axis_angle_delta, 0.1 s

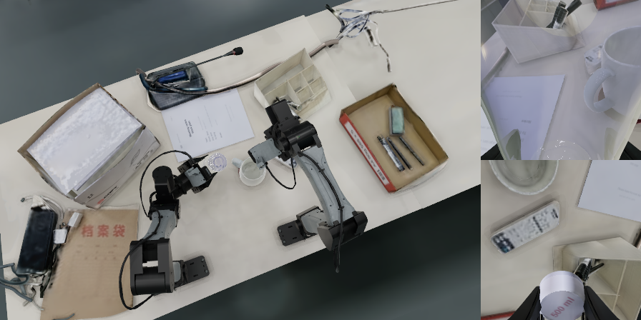R 264 -200 242, 27 4 -96, 93 27 27, 29. L 294 11 121, 32 -89 -31, -93 -24 -27, 58. Camera 3 11 1331, 22 -8 -97, -34 -94 0

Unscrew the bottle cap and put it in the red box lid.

right position: 0.3 -7.8 -2.5; rotation: 0.13 0.05 -0.99 27.0; gripper: 0.0
left position: -0.4 0.1 -0.5; rotation: -0.56 0.83 -0.05 9.9; gripper: 3.8
